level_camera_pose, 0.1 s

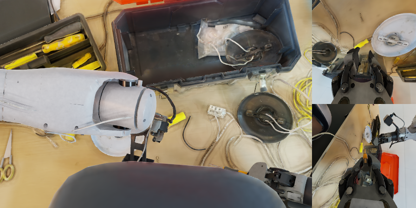R 206 854 -17, -87 43 22, -33 -86 38, 13. L -10 912 98, 19 98 -6, -96 20 22, 22. Camera 1027, 0 99 17, 100 0 0
R551713246413543522467414538013 L497728274519598494404520522022

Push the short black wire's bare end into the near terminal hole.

R558712243413544523468415541000 L505730276508600498404508525015
